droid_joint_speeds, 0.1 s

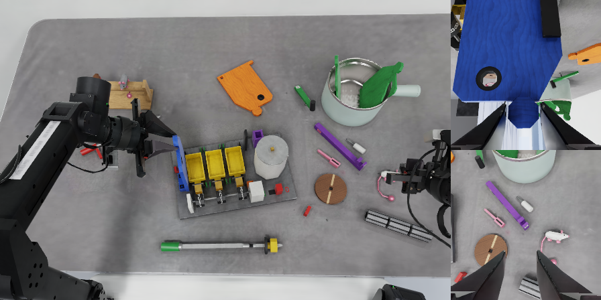R joints -15 54 60 -57 -18 -8, 257 -326 216, 59 10 -80, 1 -99 -12, 26. L joints -5 92 71 -49 48 -113, 333 144 172, 14 -75 -65, 98 19 0, 26. Camera -1 2 866, 41 4 -91, 2 -100 -3

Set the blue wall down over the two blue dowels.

[0.00, 0.00, 0.00, 0.00, 0.00, 0.00, 0.67, 0.00, -0.01, 0.02, -0.02, 0.00, 0.00, 1.00]
